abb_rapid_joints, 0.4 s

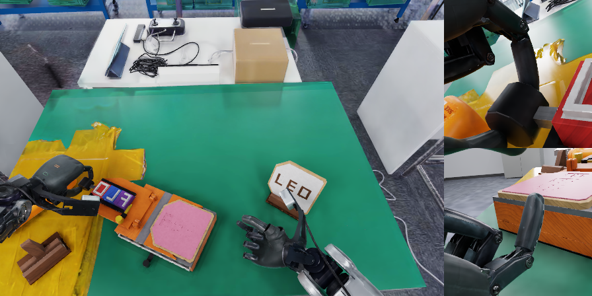R joints -13 -15 36 -79 -80 -13 30, 381 -83 106, 31 91 28, 12 25 -96, 29, tips 76 129 62, 55 130 143, 33 95 74, 11 104 76, -11 113 68. L joints -45 28 -45 -35 -51 8 -28, 514 359 73, 27 -8 -96, -73 63 -26, 28, tips 47 -127 88, 4 -134 148, -10 -96 73, -31 -98 75, -50 -97 68. Camera 153 -23 734, 59 -2 -81, -2 -100 1
T_ROB_R: MoveAbsJ [-13.3,-15.5,36.2,-79.4,-79.7,-13.3,29.9], vmax, fine, tool0;
T_ROB_R: g_MoveTo 28.9;
T_ROB_R: Set_thumb [75.8,129.3,61.6];
T_ROB_R: Set_index [54.6,129.9,143.0];
T_ROB_R: Set_middle [32.8,95.5,73.9];
T_ROB_R: Set_ring [10.8,104.1,76.3];
T_ROB_R: Set_little [-11.4,113.3,67.6];
T_ROB_L: MoveAbsJ [-45.3,27.8,-45.0,-34.7,-50.8,8.4,-28.2], vmax, fine, tool0;
T_ROB_L: g_MoveTo 28.4;
T_ROB_L: Set_thumb [47.1,-126.6,88.4];
T_ROB_L: Set_index [3.8,-134.3,148.2];
T_ROB_L: Set_middle [-10.3,-96.1,73.3];
T_ROB_L: Set_ring [-30.9,-97.6,74.9];
T_ROB_L: Set_little [-50.1,-97.2,68.3];

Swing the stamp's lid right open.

T_ROB_R: g_MoveTo 32.9;
T_ROB_R: Set_thumb [75.4,129.5,61.3];
T_ROB_R: Set_index [54.5,129.2,142.7];
T_ROB_R: Set_ring [10.8,104.2,76.1];
T_ROB_L: MoveAbsJ [-42.4,41.2,-37.3,-71.0,-36.0,-19.0,-20.0], vmax, fine, tool0;
T_ROB_L: g_MoveTo 14.3;
T_ROB_L: Set_middle [-10.2,-96.0,73.4];
